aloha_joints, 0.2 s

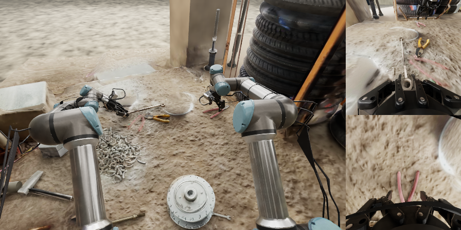R joints 90 -35 50 -110 -99 61, 843 -318 52, 8 -15 -99, 88 48 0, 88. L joints -77 -150 -55 -63 49 -93, 876 294 23, 17 -64 -75, -97 -25 0, 33. Camera -142 69 855, 76 -7 -65, -9 -100 0
[-1.348, -2.612, -0.963, -1.103, 0.847, -1.617, 0.38, 1.577, -0.618, 0.880, -1.911, -1.724, 1.073, 1.00]

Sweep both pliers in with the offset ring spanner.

[-1.348, -2.614, -0.964, -1.102, 0.846, -1.617, 0.00, 1.577, -0.620, 0.881, -1.912, -1.725, 1.073, 1.00]
